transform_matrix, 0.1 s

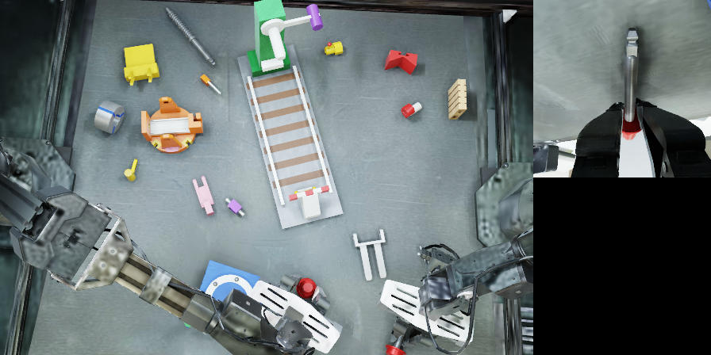R -221 -229 18, -38 16 -91, -38 -92 0, 10. L -141 -67 26, 43 -23 -87, -49 -87 -1, 29. Camera -184 7 948, 25 1 -97, 5 -100 1
right matrix: 0.841 -0.383 -0.382 -0.221 -0.348 -0.924 0.160 -0.229 -0.414 -0.002 -0.910 0.018; gripper: 0.010
left matrix: 0.755 -0.493 0.433 -0.141 -0.433 -0.870 -0.235 -0.067 0.492 -0.011 -0.870 0.026; gripper: 0.029

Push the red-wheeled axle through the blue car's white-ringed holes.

right matrix: 0.837 -0.393 -0.381 -0.219 -0.360 -0.920 0.156 -0.228 -0.411 0.006 -0.911 0.018; gripper: 0.000
left matrix: 0.755 -0.495 0.430 -0.141 -0.430 -0.869 -0.244 -0.069 0.494 -0.001 -0.869 0.029; gripper: 0.030
